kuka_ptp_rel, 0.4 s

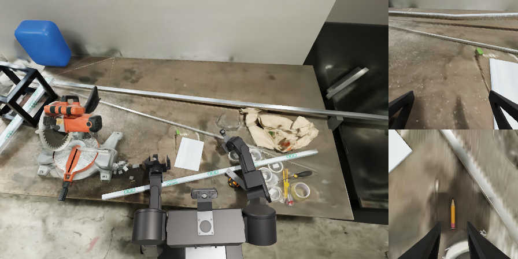R joints -30 15 17 -70 -24 25 72, 538 -171 48, 34 24 -91, 57 -82 0, 34. L joints -3 -6 1 104 6 1 -32, 447 239 106, 93 2 -37, 2 -100 0, 99. Camera -134 36 1385, 52 -1 -86, -3 -100 -1

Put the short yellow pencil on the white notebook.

R: PTP_REL {A1 -0.29, A2 -0.47, A3 0.77, A4 2.44, A5 1.11, A6 0.32, A7 -2.49}
R: GRIP(34.0)
